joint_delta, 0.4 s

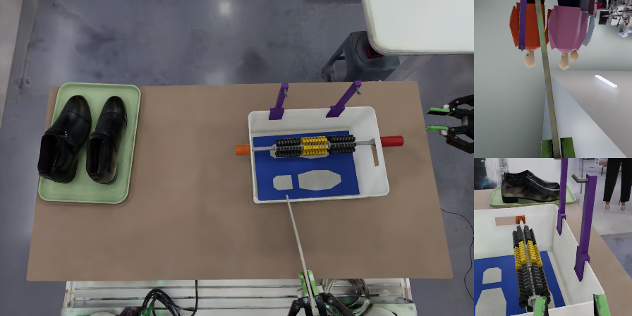R joints -59 18 27 -115 63 86 -136, 538 -458 224, 19 96 -19, 98 -18 8, 36. L joints -90 16 -7 -111 79 75 44, 211 -123 299, 98 20 -4, -20 97 -16, 5. Camera 305 3 847, 23 -1 -97, -2 -100 0

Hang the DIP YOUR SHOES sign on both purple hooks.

R499439501443534500539501 L516522527510552462653495
